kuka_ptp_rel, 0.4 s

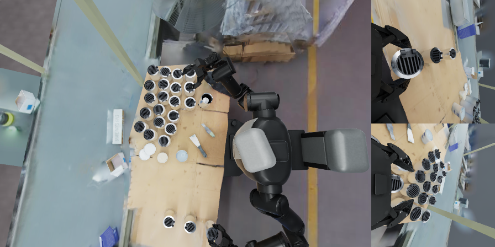R joints 5 -8 -47 -130 32 48 94, 368 -445 290, 74 31 -60, 39 -92 0, 92. L joints 53 36 43 -92 23 3 -54, 217 557 117, 64 -31 -70, -44 -90 0, 82. Camera 370 -29 1425, 0 -12 -99, -100 2 0

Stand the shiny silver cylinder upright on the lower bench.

L: PTP_REL {A1 -3.63, A2 2.48, A3 -2.52, A4 4.21, A5 -0.10, A6 -0.48, A7 -0.01}
L: GRIP(68.0)
